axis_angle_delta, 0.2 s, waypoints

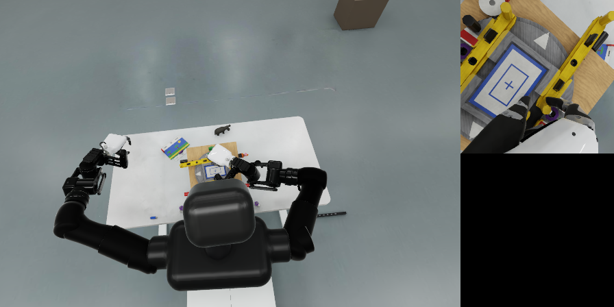R 418 23 140, 20 33 -92, 64 67 38, 21, tips -3 144 197, -3 169 212, -20 118 166, -41 123 160, -62 131 156. L 512 415 174, 27 -25 -93, 92 -20 32, 31, tips 13 117 202, 14 168 216, 27 115 170, 49 119 164, 70 124 158. Camera -108 -35 1151, 49 -3 -87, -8 -100 -1

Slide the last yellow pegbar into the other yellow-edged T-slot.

right position: 0.2 -0.6 0.1; rotation: 0.05 -0.24 -0.97 0.2; gripper: 2.7; thumb: 0.0 0.0 0.0; index: 0.0 0.0 0.0; middle: 0.0 0.0 0.0
left position: 0.0 0.0 0.0; gripper: 3.0; thumb: 0.0 0.0 0.0; index: 0.0 0.1 0.0; ring: 0.0 0.0 0.0
